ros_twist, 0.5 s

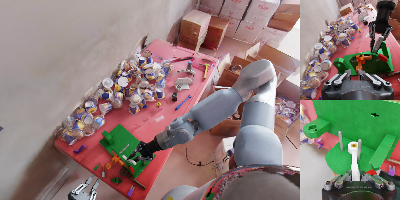R 370 -89 113, 50 62 -60, -82 13 -56, 16. L 411 49 198, 29 -81 -51, -90 -6 -43, 19. Camera 149 61 906, 34 -50 -80, -82 -57 0

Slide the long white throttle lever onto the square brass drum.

right_twist: {linear: {x: 0.042, y: -0.004, z: 0.022}, angular: {x: 0.06, y: 0.56, z: -0.01}}
right_gripper: {position: 0.000}
left_twist: {linear: {x: 0.000, y: 0.000, z: 0.000}, angular: {x: 0.00, y: 0.00, z: 0.00}}
left_gripper: {position: 0.019}
